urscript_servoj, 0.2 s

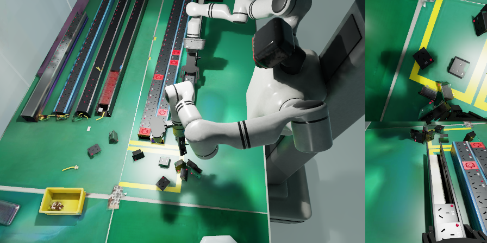R joints 28 90 -86 -43 -101 -90 71, 322 -262 70, 1 57 -82, 100 -1 0, 61. L joints -70 -95 141 72 107 91 -263, 311 155 96, -6 20 -98, 33 -92 -21, 0. Camera 262 546 1014, 6 -51 -86, -99 -11 0
servoj([0.4933, 1.5624, -1.5018, -0.7437, -1.7676, -1.5659, 1.2354]) # right
rq_move(4) # right
servoj([-1.2302, -1.6615, 2.4535, 1.2543, 1.8600, 1.5944, -4.5912]) # left
rq_move(255) # left

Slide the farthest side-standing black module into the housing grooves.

rq_move(171) # right
servoj([-1.2312, -1.6649, 2.4556, 1.2500, 1.8620, 1.5966, -4.5947]) # left
